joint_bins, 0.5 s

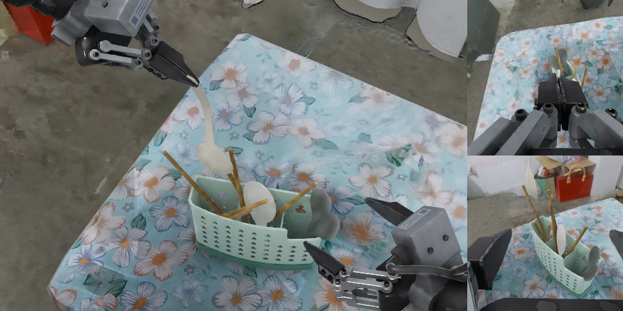R joints 0 13 -54 99 66 4 -44, 466 -154 305, 30 88 -36, 94 -34 -6, 90. L joints -71 -40 106 -113 -74 10 25, 479 39 406, 30 -68 -67, -95 -13 -30, 3. Camera 159 -217 868, 47 30 -83, 54 -84 0

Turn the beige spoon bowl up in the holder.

121 132 128 117 155 140 111 202 164 151 120 141 113 89 139 0
